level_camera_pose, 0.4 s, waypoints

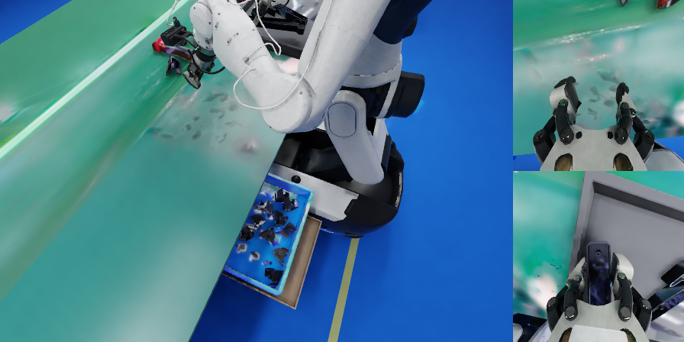R 18 567 1055, -42 91 4, 12 1 99, 43. L -171 523 630, -35 91 23, 55 0 84, 68. Camera 643, 4 88 46, 100 -4 0
R505642514458591504512501599043 L457631407465591523555500584068

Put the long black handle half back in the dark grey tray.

R508651520458591504510501600000 L457631408465591523555499584068
